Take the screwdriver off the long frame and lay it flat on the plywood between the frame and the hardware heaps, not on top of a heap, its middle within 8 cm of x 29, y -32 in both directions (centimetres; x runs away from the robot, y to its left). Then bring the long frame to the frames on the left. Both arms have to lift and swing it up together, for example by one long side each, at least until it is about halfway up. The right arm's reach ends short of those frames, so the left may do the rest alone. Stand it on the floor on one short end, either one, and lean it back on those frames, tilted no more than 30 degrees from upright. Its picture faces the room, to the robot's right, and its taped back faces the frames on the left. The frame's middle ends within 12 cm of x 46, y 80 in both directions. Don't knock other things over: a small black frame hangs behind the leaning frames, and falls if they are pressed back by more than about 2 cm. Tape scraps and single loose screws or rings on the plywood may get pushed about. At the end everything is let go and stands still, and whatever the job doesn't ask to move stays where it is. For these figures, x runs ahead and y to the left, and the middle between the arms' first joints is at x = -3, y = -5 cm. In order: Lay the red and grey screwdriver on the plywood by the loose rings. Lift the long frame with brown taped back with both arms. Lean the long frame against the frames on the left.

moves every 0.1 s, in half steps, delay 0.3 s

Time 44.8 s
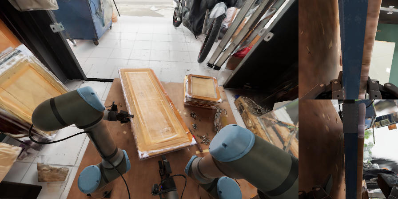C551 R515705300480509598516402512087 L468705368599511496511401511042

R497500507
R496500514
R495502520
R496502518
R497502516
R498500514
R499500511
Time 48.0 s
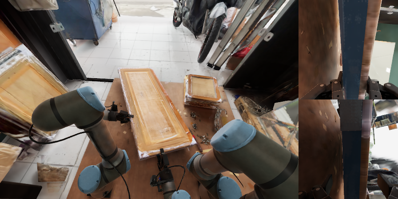C551 R513705310480509598516402512087 L468705368599511496511401511042

R500500500500500500460
R500500500500500500460
R500500500500500500460
R500500500500500500460
R500500500500500500460
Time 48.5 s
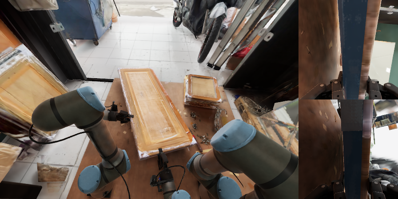C551 R513705310480509598516402512041 L468705368599511496511401511042

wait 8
R497492501 L498494504
R494484504498500499490 L496488505498496499490
R488466508496502498490 L491476509497492501490
R485458508495504497490 L488470512497490501490
R481440513494504495490 L485458517495488502490
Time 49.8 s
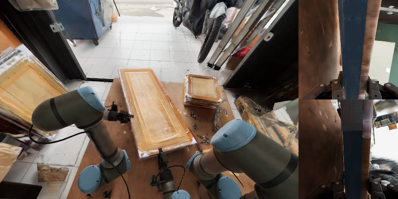C551 R513705310480509598516402512041 L468705369599510496511401511042

R478432514494504495490 L484452521495484502490
R475416521492506494490 L480440528492480503490
R473410525489508495490 L477436531493478501490
R473402529487508494490 L477432536492478503490
R473402529489506495490 L477432536492478503490
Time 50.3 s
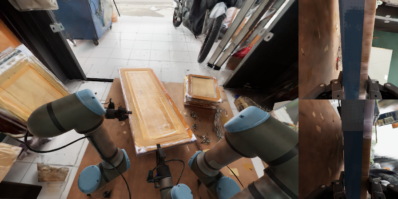C551 R509692313483514598513402516042 L465696372599512505511402516042

R477402531490506493490 L480434537491478505490
R478404534490506493490 L480434537492478503490
R481406535490506493490 L482436538492478503490
R483410536489506495490 L483438536492478503490
R488416536491504496490 L484442534492480503490
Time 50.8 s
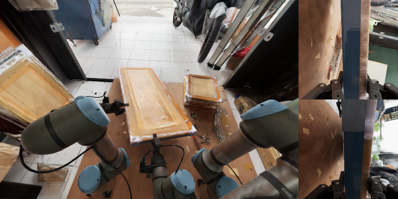C551 R504673319489522597510403523042 L460683379597514520509403524042

R488422534491504496490 L485444533494482504490
R492432532491502496490 L489452528494484504490
R493436530491504496490 L490454526495484502490
R498446528493502497490 L494462523495486502490
R498448528495502497490 L494464523495486502490
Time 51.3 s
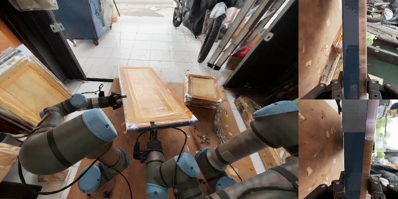C551 R500653327494530595507405531042 L457670387592518534507405532042

R499454526495500497490 L494468522497488503490
R498454523495502497490 L493468519497488501490
R501460522495502497490 L494470517497490501490
R501460522495502497490 L495470515495490502490
R502464523495500497490 L495472515495490502490
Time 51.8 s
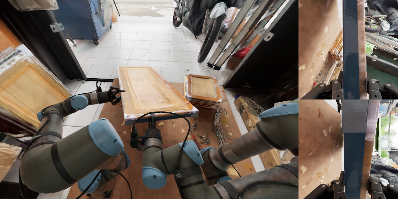C551 R499639334497536593504407536041 L455660393587522544505407537042

R503464521 L496474514497490501490
R503466521495500497490 L498476514497490501490
R501464521 L498474514497490501490
R503464521495500497490 L496474514497490501490
R504466520495498496490 L497476512497490501490
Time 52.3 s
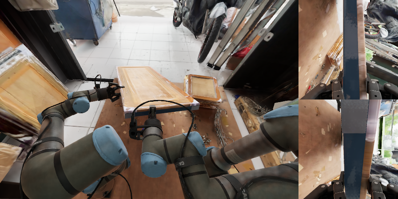C551 R500630339498540592503408540042 L454655396583525549503409541042

R505466522495498496490 L497476512497490501490
R505466522495498496490 L497476512496490500490
R507466523 L496474514496490500490
R507464523495498497490 L497474512496488500490
R508464526495498497490 L497474512497488501490
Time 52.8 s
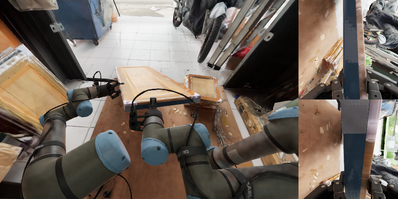C551 R500622344498543590500410543042 L454649399579527555500410544042

R509462528495496496490 L497474512497488501490
R508468526497496497490 L498478510497490501490
R508470521497496497490 L498480508496490500490
R507474519496498498490 L499482506496492500490
R507480514 L498486504497494501490
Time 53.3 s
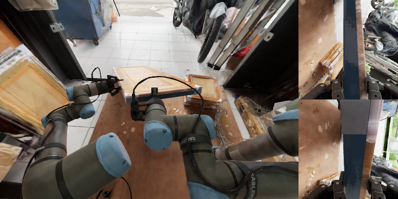C551 R502614350498546589497411546042 L453644402574529561496412546042

R507482514496498498490 L497486505499494502490
R508480517 L497484505499492502490
R509474519497496497490 L497482505498490499490
R507478519 L497486505498492499490
R507478519497496497490 L498486504498492499490
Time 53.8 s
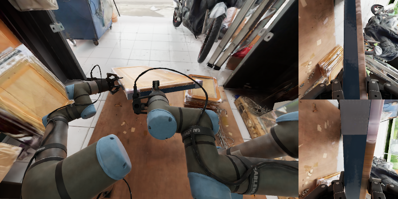C551 R504609353497548587494413548042 L453641403570531564494413549042

R509478519497496497490 L498484504497492501490
R510476520497494497490 L498482504497490501490
R509478519 L498482504497490501490
R510478520496496498490 L498482504498490499490
R510476520497496497490 L498482504498492499490
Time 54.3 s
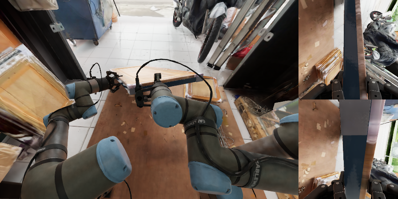C551 R505605357496550586491414550042 L453638404566532568490414550042

R511476523497494497490 L498482504498490499490
R509478519499494497490 L497484503499490502490
R510478520499494497490 L497484501500490500490
R510478520499494497490 L499486502498492499490
R511478523497494497490 L499484502498490499490
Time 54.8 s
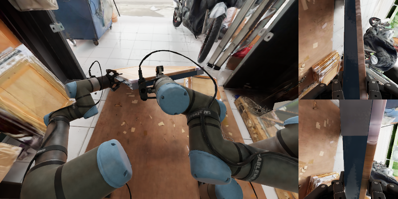C551 R508599362493552585486415551042 L453634405561534572486415552042

R510480522497494497490 L499486502498490499490
R510480522499494497490 L497486501498490499490
R511480523499492497490 L498486499498490499490
R513478524499492497490 L498484499498488499490
R511480523499494497490 L498484499500490500490
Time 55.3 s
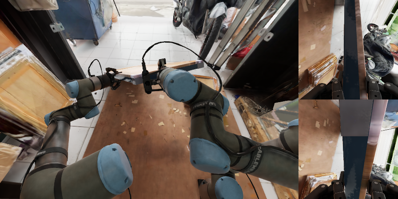C551 R510595367490554584481416551042 L453632405556534576481417552042

R510480522499494497490 L498486499498490499490
R510480522499494497490 L498486499498490499490
R512478526499492497490 L501484498499488497490
R511480523499492497490 L501486498501488498490
R511482525499492497490 L499486497501488498490
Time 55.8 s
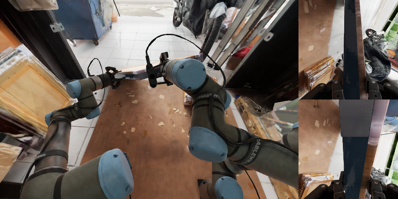C551 R512592371487555583477417551042 L453629405551535579477418552042

R511482525500492496490 L499486497500488500490
R512480527500490496490 L499486497498488499490
R511480525500490496490 L502486496498488499490
R510480527499490497490 L500484496499488497490
R510482527499490497490 L500484496501488498490
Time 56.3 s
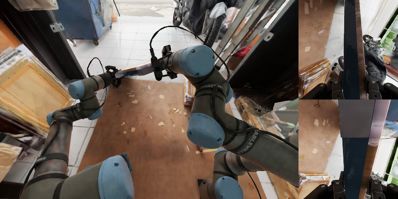C551 R515587377483556581470419550042 L453627405543535583470419550042

R509482528499490497490 L500484496501488498490
R510482527502490496490 L500486496501486498490
R507486519501494498490 L500490496501490498490
R507486519501492498490 L500490496501490498490
R505484522501492498490 L500490496501490498490
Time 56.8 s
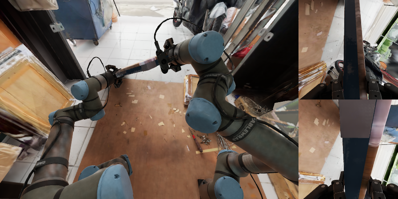C551 R517583383478557579464420548042 L453624404536536586464420548042

R508482530502488496490 L501486494501486498490
R507482528502488496490 L501486494503486499490
R507482528504486495490 L502486492503484497490
R505482527504486495490 L500486491503484497490
R504482529504486495490 L501486489503482497490
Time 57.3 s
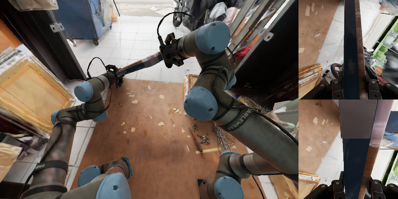C551 R518580388474557578459420545041 L454623403530536589459421546042

R502484523503490497490 L499486493503486499490
R502484523503488497490 L500486491503486497490
R502484525503486497490 L500484491505484498490
R503482528503484497490 L501482489506482496490
R501482527503486497490 L500484487505482498490
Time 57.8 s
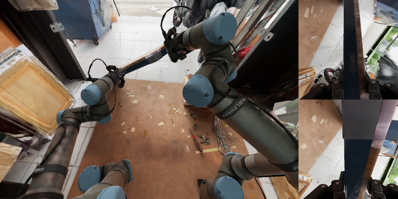C551 R519577394467556576451421538042 L454621401519534592452421539042

R498482528503484497490 L500484487503482497490
R499484526503486497490 L500484487503484499490
R497482525503486497490 L498484486503484497490
R495480524503486497490 L499482484503482497490
R495482524503486497490 L499482484503482497490
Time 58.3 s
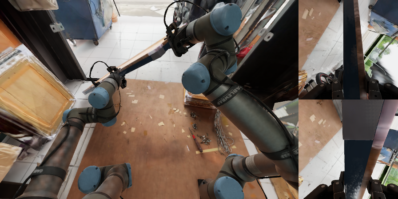C551 R519574400459556573445422530042 L455619398507532594445422530042

R494482523503486497490 L497482483503482499490
R490482522503486495490 L497482483502482496490
R491482520502488496490 L497482483502484496490
R487484518502486496490 L496482480502484496490
R485484517503486497490 L495482478503484499490
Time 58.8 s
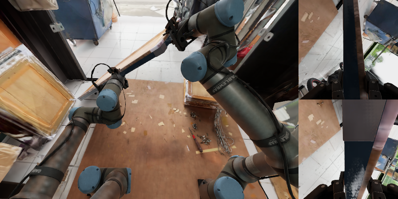C551 R518571405453555569441422522042 L455617395496531595441423523042

R483480517504486495490 L495480478503482497490
R483480514503490495490 L493480477502486496490
R479480512498490495490 L491480476498486495490
R477480511498492495490 L491480472496486494490
R481482509500492496490 L491480476498488495490
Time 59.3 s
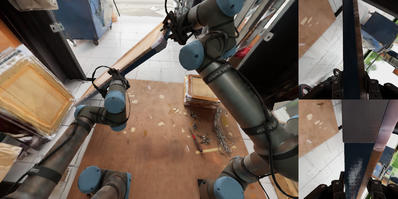C551 R514566409447556564436424514042 L455615390484532593437424515042

R478484505501494494490 L490482478498490495490
R477484502501496494490 L490482480497492497490
R475482502501496494490 L489480477498492495490
R476486504500496496490 L490482478498492495490
R500500500500500500490 L500500500500500500490
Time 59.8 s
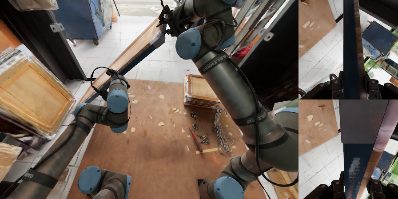C551 R509562411446558561432427510042 L453612385477535591432427511042

R500500500 L500500500500500500490
R510508493 L501504503
R499496497 L496496494
R501496498 L498494499
R501496498 L498494499
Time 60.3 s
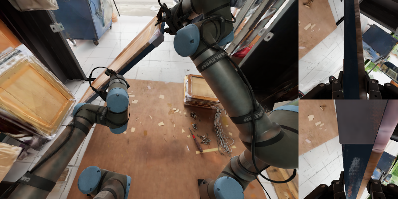C551 R508561411447559560431428510042 L452611383475537589431428511042

R498494499 L497492497
R496492500501498498490 L496490494501498498490
R488486501 L494488489501496498490
R483486503500496496490 L491486487500494496490
R487490505 L492490490
R487492505 L493490492501496498490
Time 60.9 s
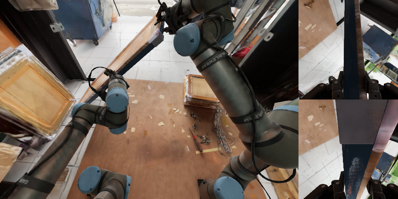C551 R507560410446559560431428509042 L452611382475538589430429511042

R487492505503500497490 L490490493
R485490504 L488488492501496498490
R487490505 L490488493
R491492505 L494490495501496498490
R486488507502502496490 L489486499
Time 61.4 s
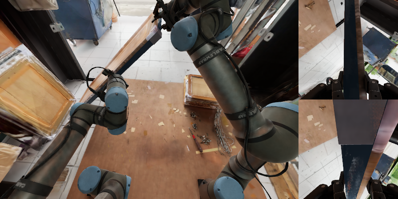C551 R504557410447560560429430507042 L450609380473538588429430509042

R481482509504504495490 L486482502501498498490
R478480510504506495490 L482480505
R481482509504506495490 L486482502500500496490
R487488509 L490486502
R490490508 L493488501
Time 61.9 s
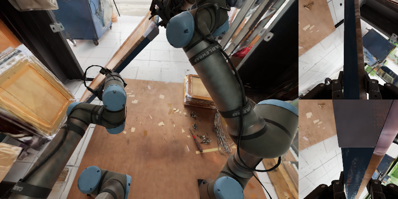C551 R500554412449560562428431507042 L448606380472539588428431507042

R495498506 L496492500
R497500503 L496494500
hold
hold
hold
